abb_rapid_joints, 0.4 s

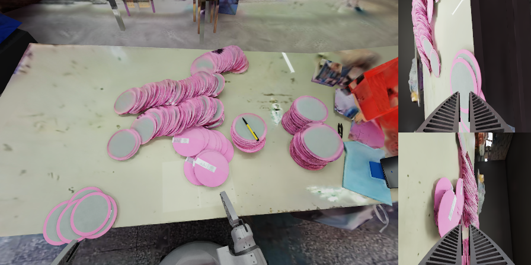R joints -40 -60 -69 -125 -34 -53 -20, 559 -153 112, 96 17 -21, 21 3 98, 12. L joints 112 68 -22 -108 27 -1 3, 471 417 64, 84 -18 -52, -51 11 -85, 17. Base. Camera 521 -37 777, 44 -8 -89, -14 -99 2
T_ROB_R: MoveAbsJ [-39.7,-59.8,-68.6,-125.0,-33.5,-53.3,-19.7], vmax, fine, tool0;
T_ROB_R: g_MoveTo 11.9;
T_ROB_L: MoveAbsJ [111.8,68.0,-21.8,-108.1,27.4,-1.1,3.5], vmax, fine, tool0;
T_ROB_L: g_MoveTo 16.7;
Set_base [0.0,0.0,0.0];

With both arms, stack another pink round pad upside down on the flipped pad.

T_ROB_R: MoveAbsJ [-39.7,-59.8,-68.6,-124.5,-33.5,-53.1,-20.1], vmax, fine, tool0;
T_ROB_R: g_MoveTo 12.0;
T_ROB_L: MoveAbsJ [108.2,66.9,-21.3,-117.3,19.1,5.1,-4.1], vmax, fine, tool0;
T_ROB_L: g_MoveTo 12.2;
